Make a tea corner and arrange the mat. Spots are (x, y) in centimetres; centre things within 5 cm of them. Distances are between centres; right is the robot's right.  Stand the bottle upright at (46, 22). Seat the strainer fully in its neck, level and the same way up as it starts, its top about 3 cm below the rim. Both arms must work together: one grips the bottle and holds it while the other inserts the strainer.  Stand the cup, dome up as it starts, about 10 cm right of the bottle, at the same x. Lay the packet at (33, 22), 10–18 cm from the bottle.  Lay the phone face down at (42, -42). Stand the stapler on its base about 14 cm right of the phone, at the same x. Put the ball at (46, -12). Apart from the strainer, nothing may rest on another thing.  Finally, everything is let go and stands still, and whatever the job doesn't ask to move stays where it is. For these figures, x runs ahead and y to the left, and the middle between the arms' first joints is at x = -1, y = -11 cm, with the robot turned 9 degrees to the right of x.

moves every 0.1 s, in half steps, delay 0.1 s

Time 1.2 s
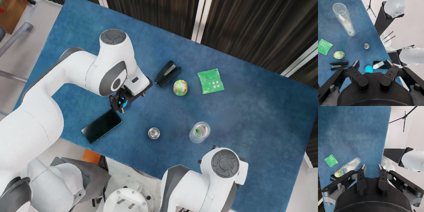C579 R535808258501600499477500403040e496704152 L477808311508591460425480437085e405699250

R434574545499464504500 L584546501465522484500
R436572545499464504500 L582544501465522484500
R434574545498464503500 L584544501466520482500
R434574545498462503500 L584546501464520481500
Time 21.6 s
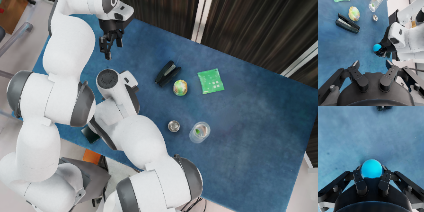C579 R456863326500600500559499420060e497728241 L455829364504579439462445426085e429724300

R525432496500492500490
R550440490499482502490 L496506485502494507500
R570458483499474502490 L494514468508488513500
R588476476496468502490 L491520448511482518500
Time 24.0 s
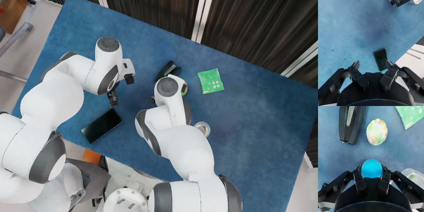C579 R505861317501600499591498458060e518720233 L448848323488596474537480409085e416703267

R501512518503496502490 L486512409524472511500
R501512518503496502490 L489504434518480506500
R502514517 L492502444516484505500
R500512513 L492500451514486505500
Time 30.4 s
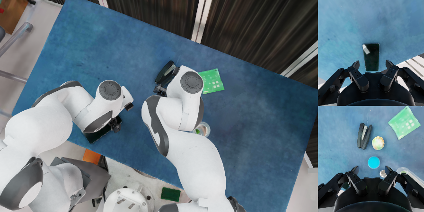C579 R507837322477597508588524460085e522711219 L445852305483598488557500418085e407700257

R522430487523498542500
R525426486523498542500 L497514500
R525426486523498542500 L497526500500498500500
R525428486522498541500 L496538502
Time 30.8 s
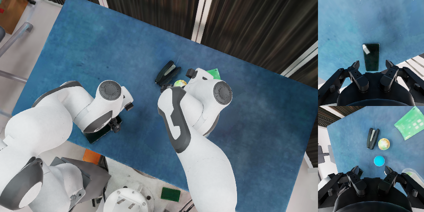C579 R509826322454587519579550464085e524708212 L445852305482598488557500418085e408700257

R522430487520498543500 L498546503
R527436490522498544500 L496548502
R532442494522498544500 L496548502
R544454498524498545500 L497544500
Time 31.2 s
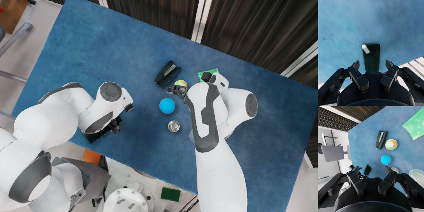C579 R513815320435571528564571471085e526706207 L444857305482598488558501418085e413701261

R551464498522498547500 L497540500
R562480501523500550500 L499536502
R571494506522500551500 L499532502
R577506510523500552500 L500528500
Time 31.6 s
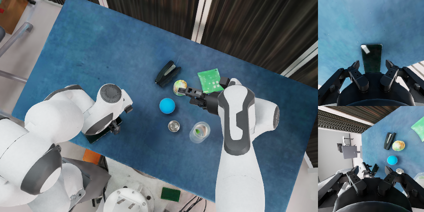C579 R520808319421551535547586480085e534708206 L443862304481597488558501419085e417702265

R582512511522500554500 L500526500
R558516513516500539500 L502520501
R555518514514498538500 L503518502
R545516514514498535500 L503514502
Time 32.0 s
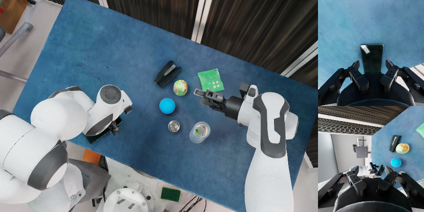C579 R531808319413529539527596488085e547715208 L442864304481597487558501419085e420703267

R543512512513498532500 L505514504
R534516511509500524500 L506510502
R534518508509500522500 L506510502
R528516506507498520500 L506510502
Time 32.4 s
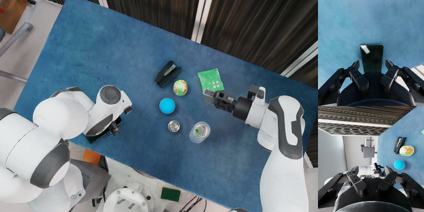C579 R536807320410515540514599494085e556721209 L442865304481597487558501419085e421704268

R526516505506498519500 L506508502
R526518505505498516500 L506508502
R526520502505500516500 L506508502
R526520502504500515500 L506508502
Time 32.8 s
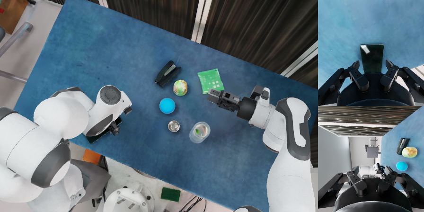C579 R539806320409507540507600498085e560725209 L442866304482598488558501419085e421704268

R524520501504500515500 L504508501
R519520502503498512500 L503506500
R512522501500498510500 L500504500
R506522502500498507500
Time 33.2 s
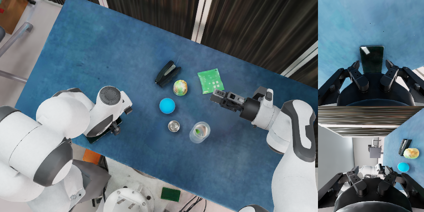C579 R542806320408501540501600501085e563728209 L443867304483598488558501418085e422704269

R502522501
R503522500
R503522500
R501520498
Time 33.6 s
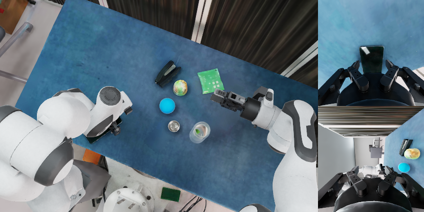C579 R542807320408499540500600501085e565730210 L443867304483598488558501418085e423704269

R500518500
R498512499
R497508500
R497502498
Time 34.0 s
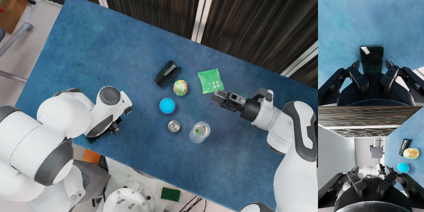C579 R543809320409498540498600500085e566732210 L443867304483598488558501419085e423704269

hold
hold
hold
hold
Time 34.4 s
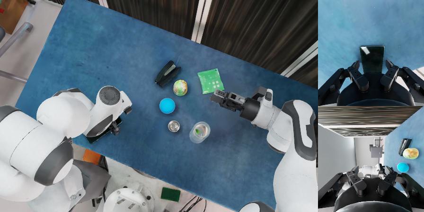C579 R542809320408499539499600501085e566732211 L443867304483598488558501419085e423704269

hold
hold
hold
hold
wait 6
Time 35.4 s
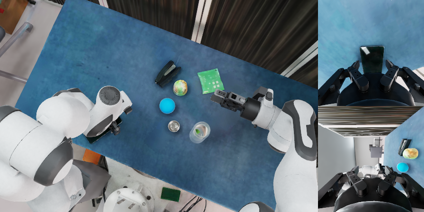C579 R543809320408499539500600501085e566732211 L443867305483598488558501419085e423704269

hold
hold
hold
hold
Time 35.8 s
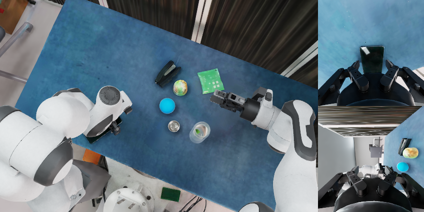C579 R542809320408499539499600500085e565731211 L443867305483598488558500419085e422704269

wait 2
L500500497498498499460
L500500497500498500460
L500500500500498500460
L500500500500500500460
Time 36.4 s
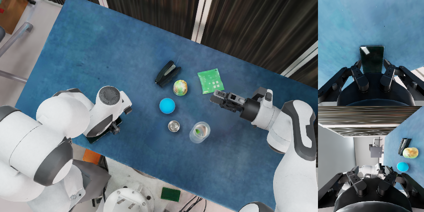C579 R542809320408499539499600500085e565731211 L443867304483598488558500419070e422704269

L500502500500500500460
L500500500500500500460
L502500501500500500460
hold
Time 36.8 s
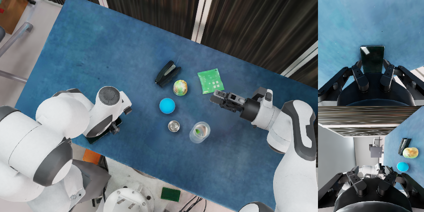C579 R542809320408499539499600500085e565731211 L442867304483598488559500419070e421704268

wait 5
L503464502
L508428503500500497490
L532402511492496487490
L554388521488492476490
L574400525482488467490
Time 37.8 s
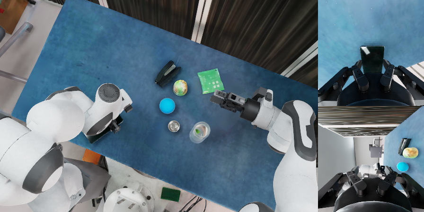C579 R542809320408499539499600500085e565731211 L446858306488598485560496420070e415702263

L581418526479488462490
L566448519482492471490
L566460519480494473490
L572464521478492473490
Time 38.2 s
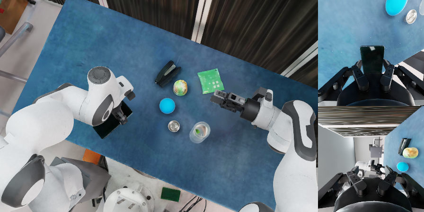C579 R542809320408499539499600500085e565731211 L457847309508597478563478425070e408700258

L563472520480494477490
L568470526479494474490
L573472530476492472490
L562478527478494476490
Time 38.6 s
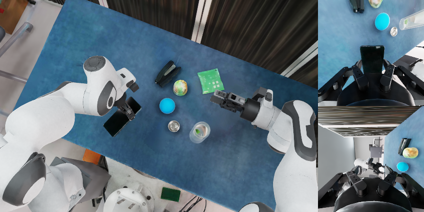C579 R542809320408499539499600500085e565731211 L468841311524592469561461431070e409700259

L567476530477494478490
L573474532476494475490
L564478531478494479490
L568476533475494476490
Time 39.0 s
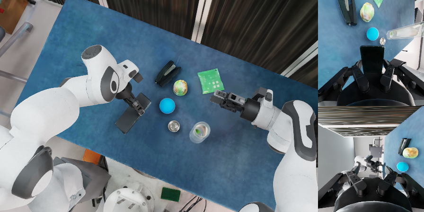C579 R542809320408499539499600500085e565731211 L478836314539584462557446438070e413701263

L571476536474494475490
L560480533477494478490
L562478537475494476490
L570476537473494472490
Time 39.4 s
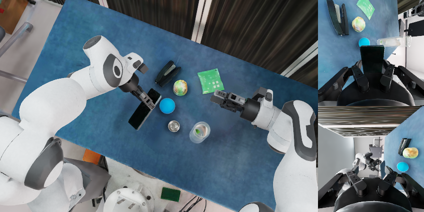C579 R542809320408499539499600500085e565731211 L489831318551574456551432447070e418703267

L559480532475496476490
L564480535475496476490
L570478537472496474490
L562482531476496479490
